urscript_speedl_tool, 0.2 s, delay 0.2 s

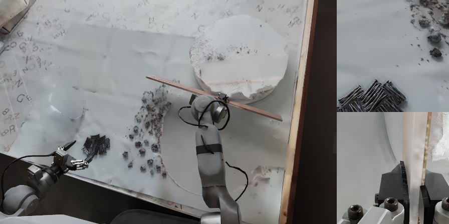R 102 1012 428, 37 83 43, 34 -55 77, 10. L -490 930 236, 39 57 72, 88 0 -48, 100. Camera 1119, -15 92 36, 99 16 0

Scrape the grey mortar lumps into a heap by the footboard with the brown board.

speedl(in_tool([0.019, 0.060, 0.046, -0.06, 0.02, 0.02]), a=5) # right
rq_move(255) # right
speedl(in_tool([0.000, 0.000, 0.000, 0.00, 0.00, 0.00]), a=5) # left
rq_move(0) # left
